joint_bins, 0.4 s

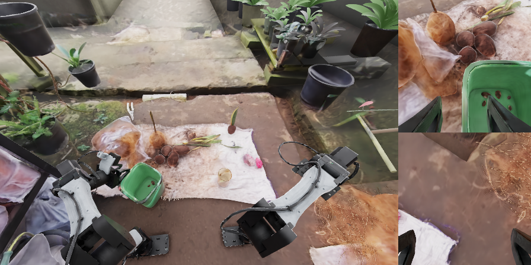R joints -63 74 74 -63 0 0, 139 -487 215, 21 -40 -89, -89 -46 0, 94. L joints 41 76 63 -61 50 68, 278 292 205, 64 -46 -62, -57 -82 1, 46. Camera -68 -32 842, 63 -4 -78, -9 -100 -3

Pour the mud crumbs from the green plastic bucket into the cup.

128 128 128 128 128 128 245 116 137 98 167 125 115 119
